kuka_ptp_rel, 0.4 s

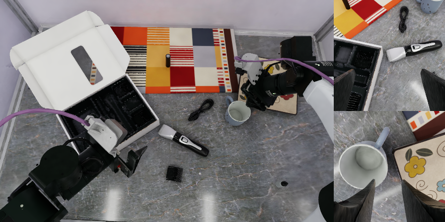R joints 2 113 95 -55 -24 -53, 421 -239 106, 24 43 -87, 86 -51 -1, 35. L joints -36 52 39 -6 3 1, 260 103 213, 73 -61 -32, -64 -77 0, 86. Camera 129 8 757, 35 2 -94, 4 -100 0

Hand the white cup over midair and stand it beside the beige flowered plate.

R: PTP_REL {A1 -1.11, A2 -0.45, A3 4.25, A4 -5.06, A5 -0.31, A6 -1.23}
R: GRIP(35.7)
L: GRIP(85.9)
